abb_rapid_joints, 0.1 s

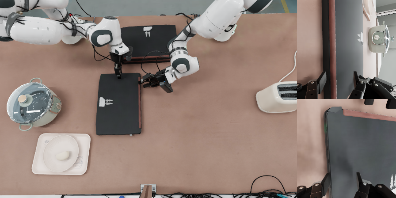R joints -25 60 74 -145 -111 109 36, 323 -169 37, 49 1 -87, 87 1 49, 55. L joints -24 40 -23 -118 -131 144 86, 397 -24 52, 15 -88 -44, -2 -45 89, 57. Camera 854 30 1052, -34 -1 -94, 1 100 -2
T_ROB_R: MoveAbsJ [-25.5,60.0,74.5,-144.8,-110.9,109.4,35.7], vmax, fine, tool0;
T_ROB_R: g_MoveTo 54.7;
T_ROB_L: MoveAbsJ [-24.4,40.0,-22.9,-118.0,-130.8,144.3,85.5], vmax, fine, tool0;
T_ROB_L: g_MoveTo 57.5;

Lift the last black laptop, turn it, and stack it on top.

T_ROB_R: MoveAbsJ [-24.3,59.4,72.6,-142.4,-114.2,108.8,35.5], vmax, fine, tool0;
T_ROB_L: MoveAbsJ [-24.1,40.8,-22.5,-116.6,-129.2,144.8,83.2], vmax, fine, tool0;
T_ROB_L: g_MoveTo 57.3;
